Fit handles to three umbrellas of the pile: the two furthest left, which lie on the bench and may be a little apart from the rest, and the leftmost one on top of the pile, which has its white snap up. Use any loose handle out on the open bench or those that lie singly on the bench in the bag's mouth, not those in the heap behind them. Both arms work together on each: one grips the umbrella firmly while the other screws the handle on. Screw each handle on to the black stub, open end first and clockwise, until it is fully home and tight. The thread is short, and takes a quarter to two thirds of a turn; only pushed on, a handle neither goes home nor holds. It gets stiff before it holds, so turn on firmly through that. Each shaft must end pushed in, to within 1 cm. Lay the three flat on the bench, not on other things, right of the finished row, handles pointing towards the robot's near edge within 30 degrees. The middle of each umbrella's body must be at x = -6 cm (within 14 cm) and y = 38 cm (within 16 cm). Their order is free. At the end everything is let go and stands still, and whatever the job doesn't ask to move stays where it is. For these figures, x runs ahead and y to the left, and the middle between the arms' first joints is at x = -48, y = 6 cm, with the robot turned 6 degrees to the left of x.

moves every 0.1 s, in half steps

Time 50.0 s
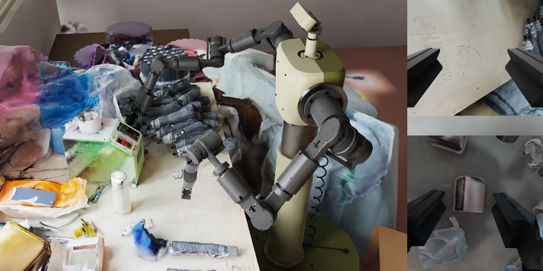C534 R410824735462591486443489582052e512740757 L482783584489581558507443582066e544752509

R491520493
R492514495
R494508497
R498504500
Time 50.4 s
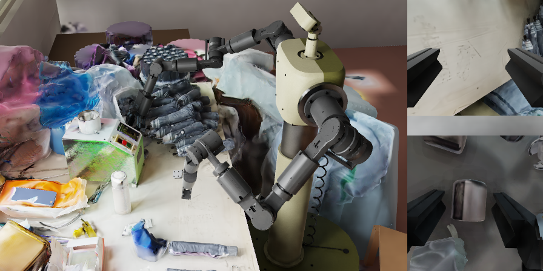C534 R408826735462591486443489582052e511739754 L482783584489581558507443582066e544752509

hold
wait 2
R498498498500500500495 L500500500500500500495
R498498500500500500495 L500500500500500500495
R500500500500500500495 L500500500500500500493
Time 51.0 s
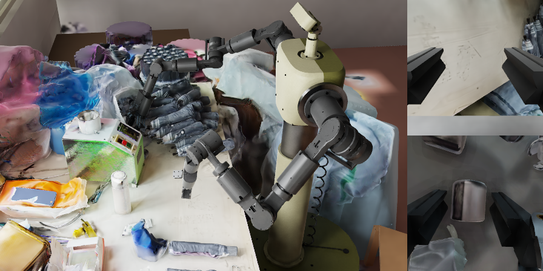C534 R408826735462591486443489582048e511739753 L482783584489581558507443582060e544752509

R500500500500500500492
R500500500500500500492
R500500500500500500492
R500500500500500500492
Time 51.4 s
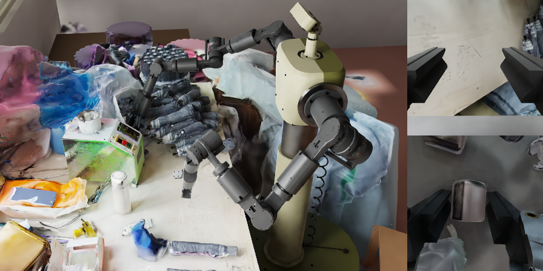C534 R408826735462591486443489582037e511739753 L482783584489581558507443582058e544752509

R500500500500500500495
R500500500500500500492
R500500500500500500495
R500500500500500500495
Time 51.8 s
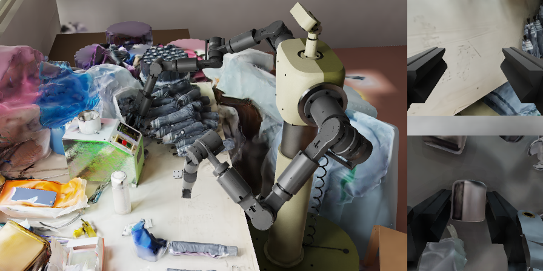C534 R408826735462591486443489582036e511739754 L482783584489581558507443582058e544753509

R506488503500500500506 L498492516508500501500
R511474505 L496484534514500504500
R525448511 L492464568526500505500
R533426514 L487448597538502506500
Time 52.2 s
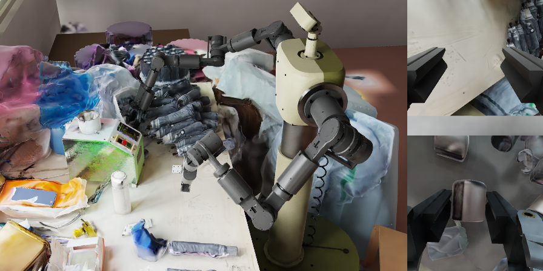C534 R411817735461591486443489582036e514739760 L481778594487572569509432573058e545756513

R542422507498496500500 L486446609541502509500
R549420495498492502500 L485444613543500509500
R560428467494482501500 L486480609530500505500
R569436439492474503500 L484518605514500502500
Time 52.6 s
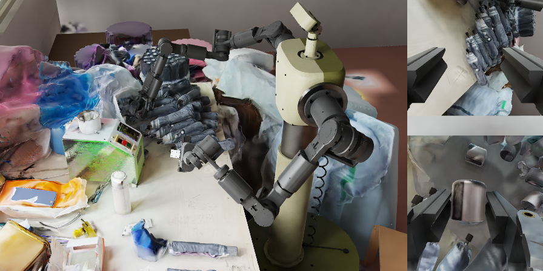C534 R423800730462590478436491576036e520739772 L477771618484551584514416553058e548762524

R575438426490470503500 L490522567506502501500
R577440422488468503500 L497514530
R577440420489468505500 L497506512
R577442420490468503500
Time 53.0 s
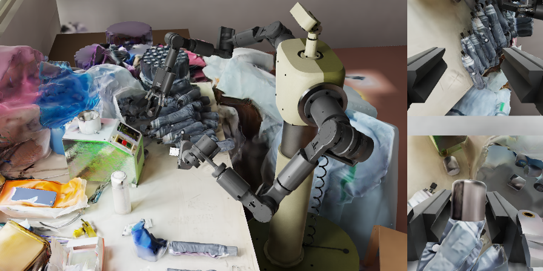C534 R439787712467586462419495559036e524739778 L476774625485550586514415552058e547764529

R572450416487470505500e506512499
R564458411487470507500e503520490
R559472402487470507500
R555482391485472508500
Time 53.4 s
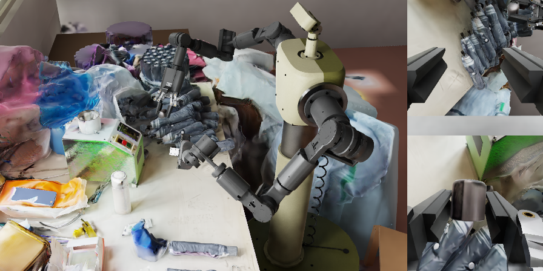C534 R453778692472580447408495540036e525743776 L476774625485550586514415552058e547764529

R547494385485472510500
R542502380485472512500
R540504378485474512500
R542504378485474510500
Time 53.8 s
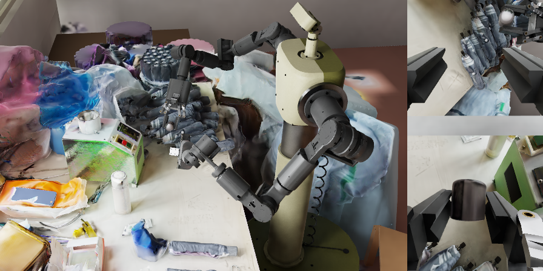C534 R462778666479571433403490520036e525750767 L476774625485550586514415551058e547764529

R542504376483472510500
R540504376483472512500
R540504382485474510500
R539502388485476510500e507534424
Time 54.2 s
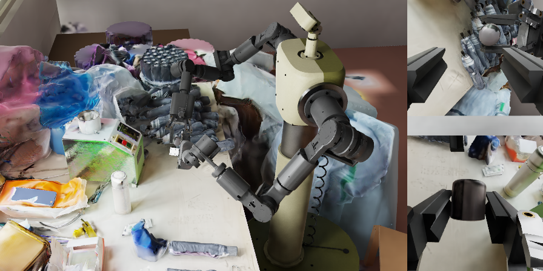C534 R471780640488561421402482501036e525757754 L476774625485550586514415551058e547764529

R529500419489482507500e507526440
R520500448494490503500
R507500477
R500500496
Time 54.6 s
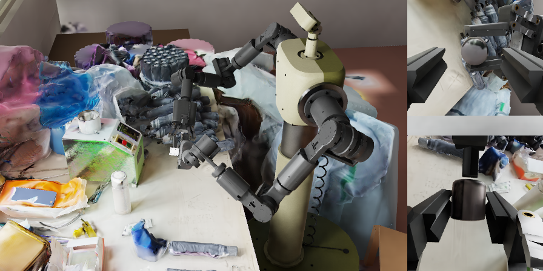C534 R474780630492557418402479495036e526761746 L476774625485550586514415552058e547764529

hold
hold
L499506512
L495514526
L494518534
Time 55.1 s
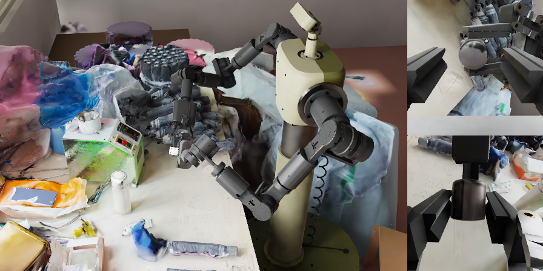C534 R474780630492557418402479495036e526761746 L475776628485550586514416552058e547764531

L494522538
L495516528
L498510518
L499504508e497496492
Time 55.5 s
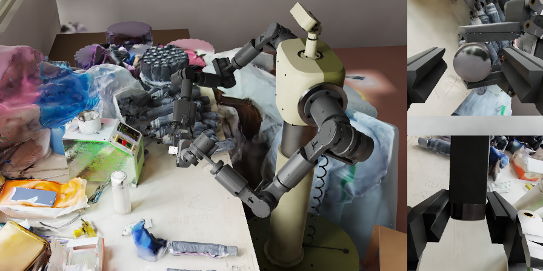C534 R474780630492557418402479495036e526761746 L475779634485550586515416552058e547764535

Le497496488
L500500500500500500460
L500500500500500500460
L500500500500500500460
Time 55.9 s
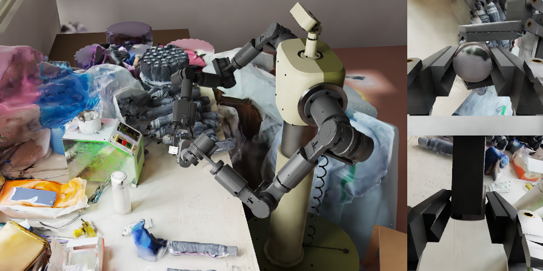C534 R474780630492557418402479495036e526761746 L475779634485550585515416552032e547764534

L500500500500500500469
L500500500500500500469
L500500500500500500469
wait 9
R502496504500500500523
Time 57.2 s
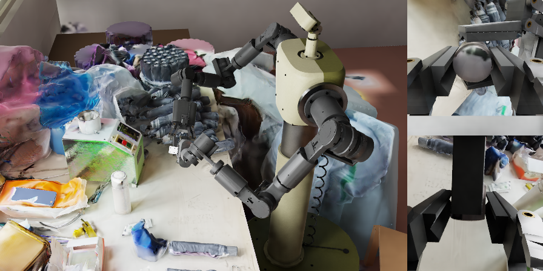C534 R474780630492557418402479495038e526761747 L475779634485550585515416552032e547764534

R503492510500500500523
R501478540502504498518
R502466569505506494504 L500500498
R499480599520528484500 L502488484
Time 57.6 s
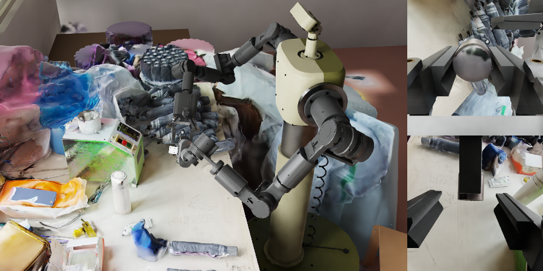C534 R476775641490561421401485501057e525758753 L474778633485550586515416551032e547763533

R495498618533548472500 L505476470e498492468
R490504624540552470500 L507464453500496496490e497490457
R490504626542554470500 L509454441501494492490
R492502626542554470500 L506454446505486474490
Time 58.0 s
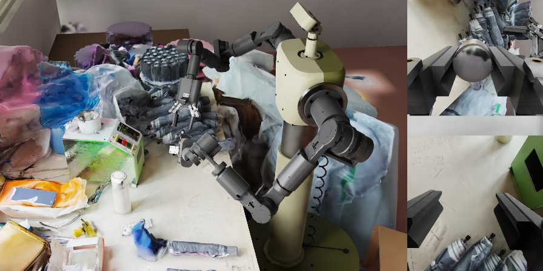C534 R474776668481584449408503540057e518746760 L476770623484549586506414551032e546761526

R494502626540554470500 L503458454507476458490
R494500624540554470500 L498460464510468447490
R494500624540554468500 L495464469513462435490
R495504614538550470500 L495464469512462433490
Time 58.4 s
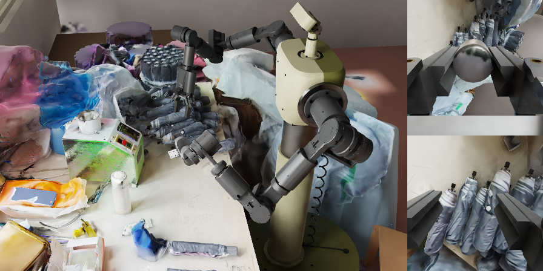C534 R473777696489598484434505575057e511735758 L475762615484549586454419538032e544759524

R496512606533548472500 L495464471511462435490
R498538570522532480500 L495464471511460435490
R500562536511516491500 L495464471512462433490
R502574514504506496500 L497464472513464437490e486486515
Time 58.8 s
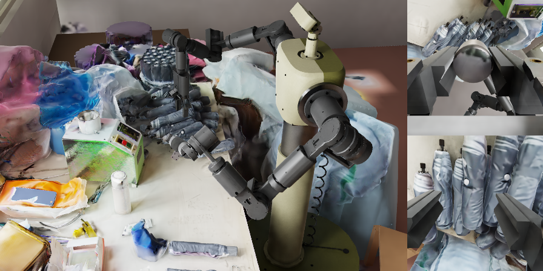C534 R472786708499600499451500587057e510734757 L475754609484549585412454510031e541755524

R502576504 L497466473511464441490e488488515
R500554500 L498476482507474458490
R500530500 L497484488505486476490
R500512500 L499494494503494488490
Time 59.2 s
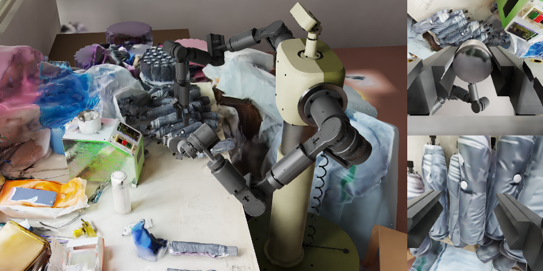C534 R473796708500600500451500587057e513739758 L474749605483550585402480492031e539753525

hold
hold
hold
R496508496506500501500
R495516491512498503500
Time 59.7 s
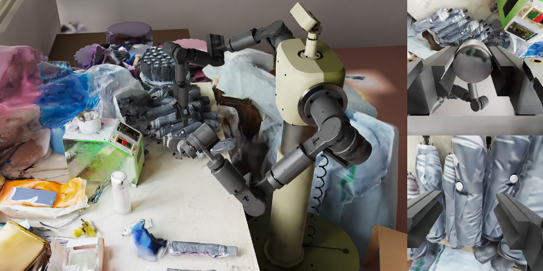C534 R472798709500600504452497587057e512739756 L474749605483549585402481492031e539753525

R490528483522496504500
R484540478529496507500
R489542487517498506500
R496540500
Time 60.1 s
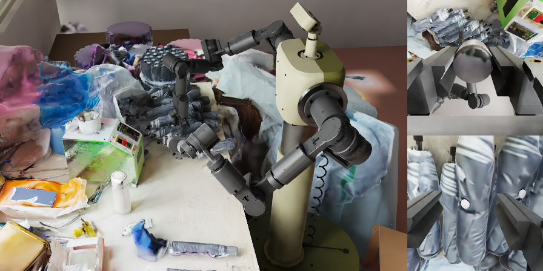C534 R470806705495598517450483585057e511740746 L474749605483549585402481492031e539753525

R497534506
R500526504
R500518502
R500512502
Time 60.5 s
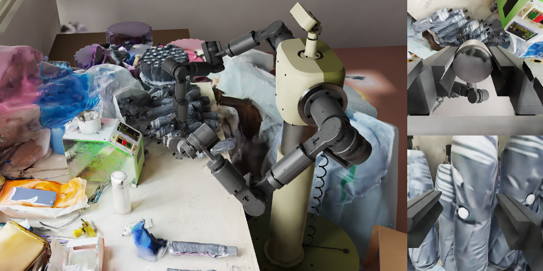C534 R469810706495598517450483585057e512742747 L474749605483549585402481492031e539753525

R500504502
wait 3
R500504502
R498506504
R498512504
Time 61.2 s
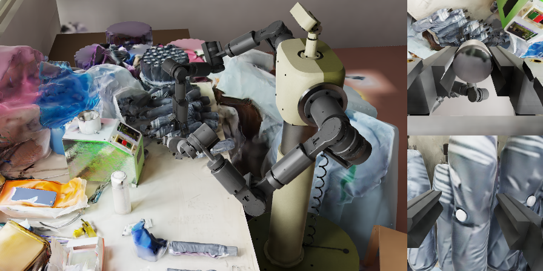C534 R469812706495598517450483585057e512743747 L474749605483549585402481492031e539753525

R500516504
R500518504
R500518504
R498508504500500500495
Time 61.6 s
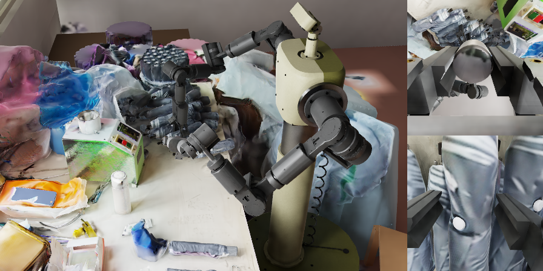C534 R469815707495598517450483585057e513744748 L474749605483549585402481492031e539753525

R497500506502500500495
R500500504502500500460
R500500502500500500460
R500500502500500500460
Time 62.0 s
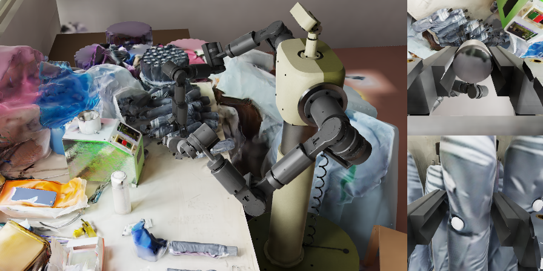C534 R468815707495598517450482585047e513744748 L474749605483549585402481492031e539753525

R500500502500500500460
R500500500500500500460
R500486500 L500500500500498496490
R500472502 L500500500501496494490
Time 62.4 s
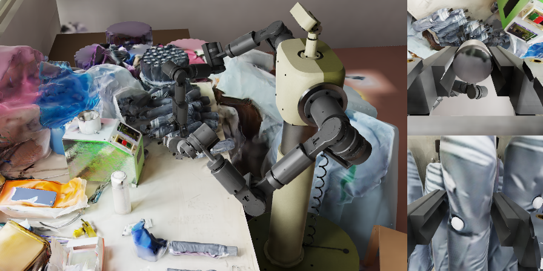C534 R469814708496598518450482585047e513743748 L474749605484549585402482491031e539753525

R500444500 L500500500501492488490
R498418500 L500500502504488480490
R498426466492484503490 L500500500504488478490
R497440433485466508490 L500500500504488478490
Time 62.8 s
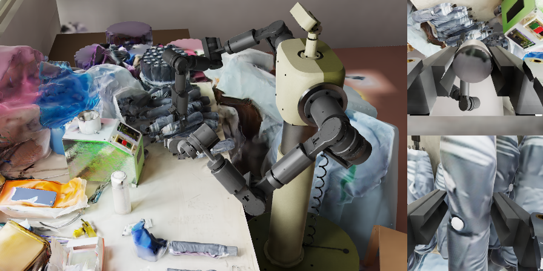C534 R469800704492599514443484581047e510738748 L475749605484549585401497483031e539753526

R499456405478452514490 L500498500504488478490
R497470381472440517490 L500500502502488478490
R498476375470438517490 L500502504502488482490
R500476375470440517490 L499502506504490484490
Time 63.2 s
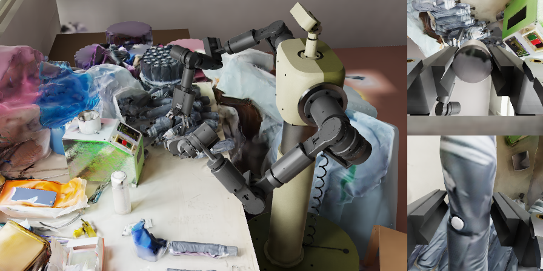C534 R468792679479597487414488550047e510739747 L474749606483550585404512475031e539753528

R502474375472440517490 L499506510503494488490
R502472375472438517490 L496508514501496494490
R502472375470440515490 L496508516
R502472379472444515490 L498510518e502504522
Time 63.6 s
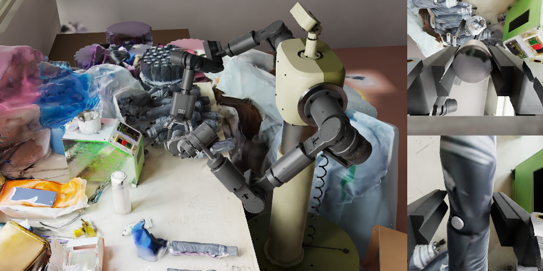C534 R468787652481589458402483507047e511742745 L474751608484550585405516472031e539754530

R505470400481462510490 L498508516e502504522
R507468420489480505490e494500447 L499506512
R506474446494492501490e495498455 L499504506
R506482466
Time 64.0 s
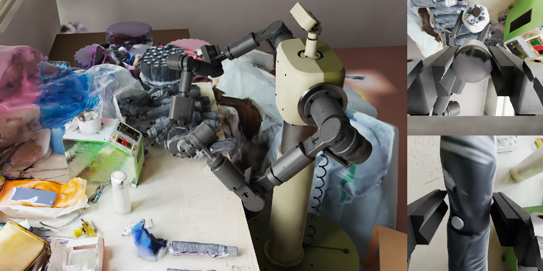C534 R470782637485584448402480495047e511742736 L474752610484550585405516472031e540755533

R502490484
R500496496
hold
hold
L500506498
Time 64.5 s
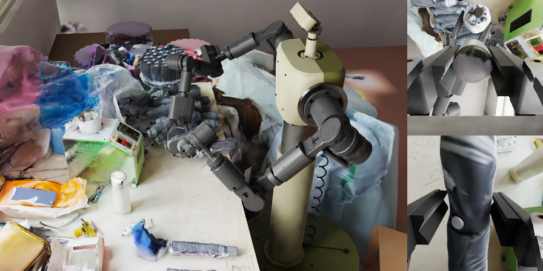C534 R469781636485585449402480495047e510742735 L474753610484550585405516472031e540755533

L500512496
L503526492502502498490
L503538488504502498490
L504542484504500498490
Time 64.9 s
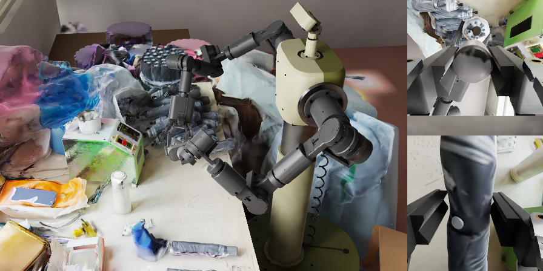C534 R469781636485584449402480495047e510742735 L475759609485549586405517474031e542758532

L506544485504500500490
L502534502
L498526520
L495520528
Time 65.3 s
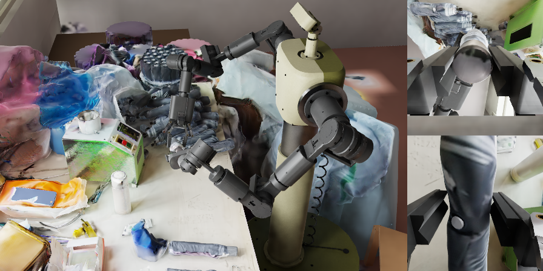C534 R469781636485584449402480495047e510742735 L475766610485547587405517474031e546762532

L495516530
L495512526e500502498
L498512522e501500490
L499508512
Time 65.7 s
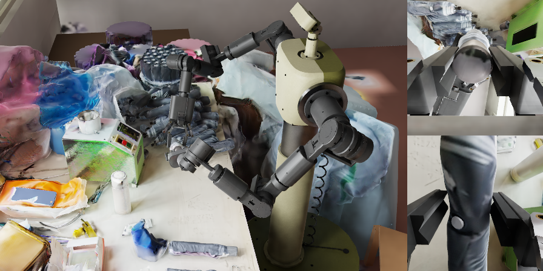C534 R469781636485585449402480495047e510742735 L474768615485547587405517474031e546762533

L499504508
L500502504
hold
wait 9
L500500500494522540490
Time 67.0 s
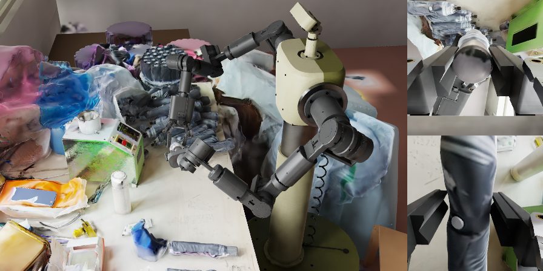C534 R469782637485585449402480495047e510742735 L473769615484547587403510477031e546762533

L500500500487544579490
L500500500486546585490
L500500500486546585490
L500502500486546587490
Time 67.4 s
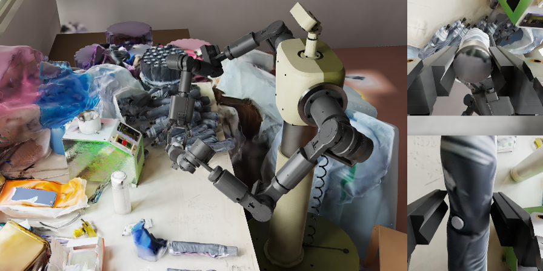C534 R469781636485585449402480495047e510742735 L473769616485546587418445515031e546762528

L500502502484546587490
L500502502484546585490
L500500500486548585490
L500500500486548587490
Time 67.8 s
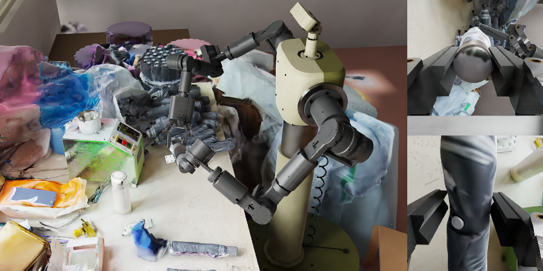C534 R469781636485585449402480495047e510742735 L473769616486546588483412544031e546760523

L500500500484546587490
L500500500484546585490
L500500500486546587490e500498496
L498500500486546587490e502500498
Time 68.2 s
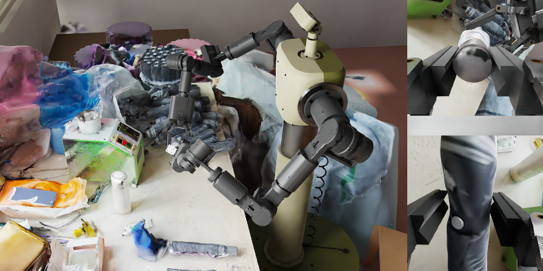C534 R469781636485584449402480495047e510742735 L473769616486547587558432545031e545759521

L500502502486546585490
L500502502486546585490
L500500500500500500490
L500500500500500500490
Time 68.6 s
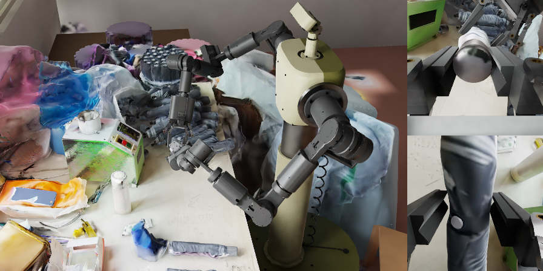C534 R469781636485584449402480496047e510742735 L473769617486546587583458536031e545759520

L500502500494516532490
L500500500499506512490
hold
hold
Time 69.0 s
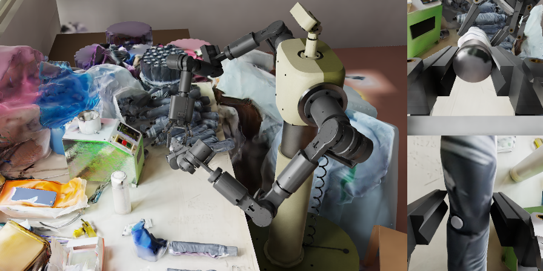C534 R469781636485584449402480495047e510742735 L473769617486546587588466533031e545759519

L500500500496508514490
L500500500495514528490
L500500500494516532490
L500500500494518532490
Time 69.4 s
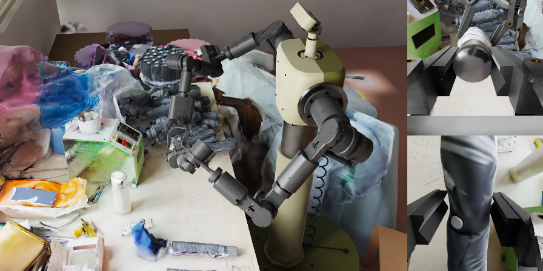C534 R469781636485585449402480495047e510742735 L473769617486546587595482525031e545759519

L500500500494518534490
L500500500494518534490
L500502500494518534490
L500500500494518534490
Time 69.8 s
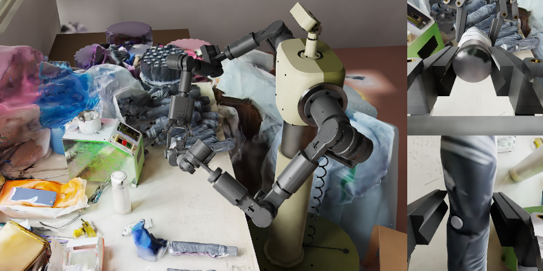C534 R469781636485585449402480495047e510742735 L473769617486547587599505514031e545758518

L500500500494518532490
L500500500494518532490
L500500500494518534490
L500500500494518534490
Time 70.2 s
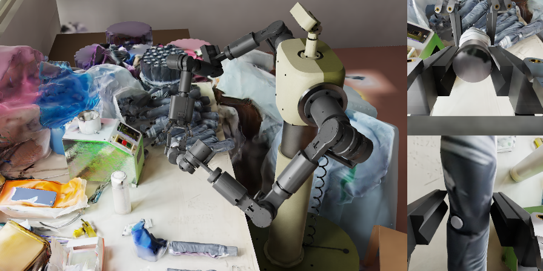C534 R469781636485585449402480495047e510742735 L473769617486547587596527501031e545758517

L500500500500500500490
L500500500500500500490
L500500500499504506490
hold
